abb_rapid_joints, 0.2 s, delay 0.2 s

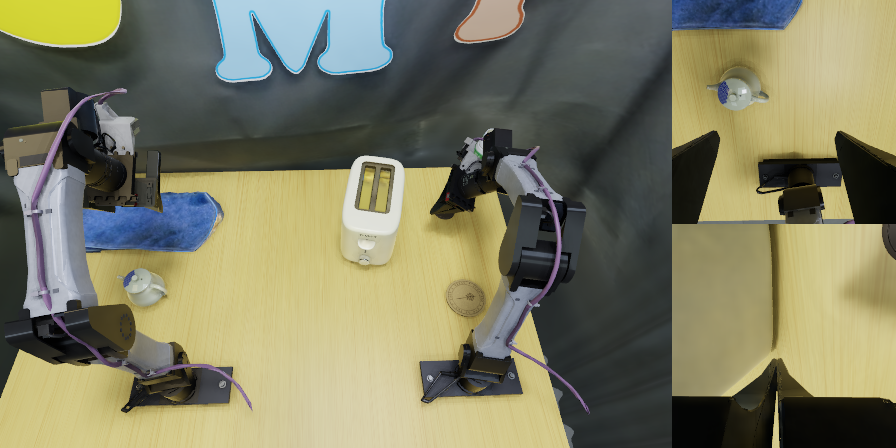R joints -10 108 82 -49 -34 9, 383 -276 114, 31 52 -80, -15 -80 -58, 0. L joints 10 86 109 -88 5 11, 272 352 311, 44 -1 -90, -3 -100 0, 87. Camera -169 -14 923, 53 -2 -84, -3 -100 0
T_ROB_R: MoveAbsJ [-10.3,108.4,82.2,-48.7,-34.2,8.9], vmax, fine, tool0;
T_ROB_R: g_MoveTo 0.0;
T_ROB_L: MoveAbsJ [10.3,85.7,109.5,-88.1,4.9,10.7], vmax, fine, tool0;
T_ROB_L: g_MoveTo 87.0;

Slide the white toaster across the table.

T_ROB_R: MoveAbsJ [-9.8,118.3,85.0,-42.2,-42.2,17.0], vmax, fine, tool0;
